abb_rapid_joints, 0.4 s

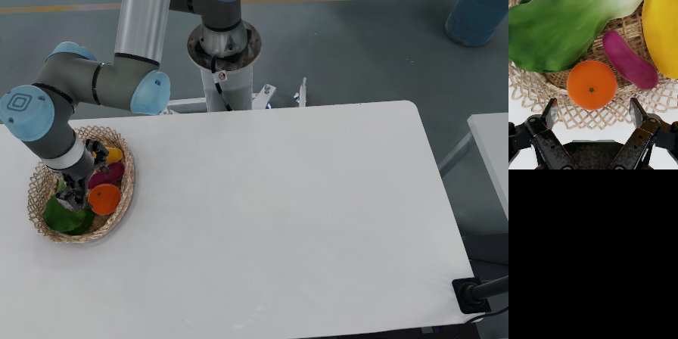R joints 100 -113 -99 -58 89 94, 615 -24 97, 0 1 -100, -99 -12 0, 85. Camera 801 438 864, -43 -18 -89, -38 92 0
MoveAbsJ [100.4,-113.5,-98.7,-58.2,89.4,93.6], vmax, fine, tool0;
g_MoveTo 85.5;

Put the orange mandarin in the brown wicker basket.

MoveAbsJ [97.0,-106.6,-95.3,-68.2,89.4,90.2], vmax, fine, tool0;
g_MoveTo 85.7;
